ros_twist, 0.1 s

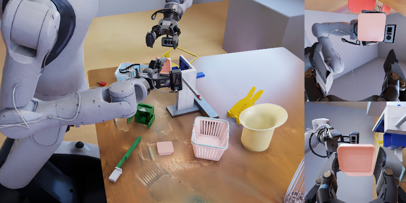R 363 -31 281, 59 81 1, 11 -7 -99, 61. L 350 61 322, -34 -80 -50, 90 -43 7, 95. Camera 282 -989 822, 3 81 -59, 100 -3 0

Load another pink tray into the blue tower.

right_twist: {linear: {x: -0.070, y: 0.066, z: 0.054}, angular: {x: 0.78, y: -0.18, z: -0.02}}
right_gripper: {position: 0.045}
left_twist: {linear: {x: 0.000, y: 0.000, z: 0.000}, angular: {x: 0.00, y: 0.00, z: 0.00}}
left_gripper: {position: 0.095}
